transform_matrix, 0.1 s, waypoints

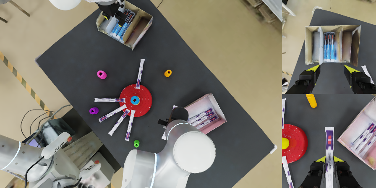R 644 -168 98, 6 4 -100, 51 -86 -1, 16. L 745 349 153, 0 0 -100, 33 -94 0, 59. Camera 601 -7 845, 3 4 -100, 77 -64 0
right matrix: 0.860 0.506 0.062 0.644 0.504 -0.863 0.042 -0.168 0.075 -0.005 -0.997 0.098; gripper: 0.016
left matrix: 0.944 0.329 0.001 0.745 0.329 -0.944 -0.002 0.349 0.001 0.003 -1.000 0.153; gripper: 0.059

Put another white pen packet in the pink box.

right matrix: 0.905 0.422 0.062 0.668 0.421 -0.907 0.031 -0.180 0.069 -0.002 -0.998 0.097; gripper: 0.000
left matrix: 0.942 0.335 0.000 0.745 0.335 -0.942 0.001 0.349 0.001 -0.001 -1.000 0.153; gripper: 0.060
